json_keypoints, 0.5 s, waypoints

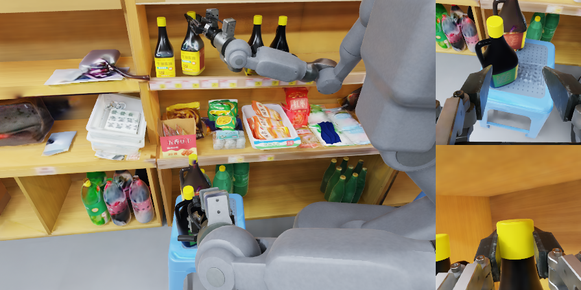R 632 -491 587, 69 -67 27, -70 -72 1, 31. L 474 249 306, 23 -77 -59, -96 -29 0, 51. Camera 397 704 870, 8 -79 -61, -99 -10 -1
{"right": {"points": [549.2, -411.1, 554.6, 650.3, -472.9, 586.4, 614.6, -509.8, 586.8]}, "left": {"points": [445.9, 341.5, 376.7, 439.5, 238.5, 305.8, 507.8, 259.0, 305.7]}}

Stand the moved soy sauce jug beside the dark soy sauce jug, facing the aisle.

{"right": {"points": [540.2, -436.5, 554.2, 649.0, -476.6, 586.6, 640.6, -494.7, 586.6]}, "left": {"points": [445.8, 341.4, 376.7, 439.0, 238.4, 305.8, 508.2, 259.1, 305.7]}}
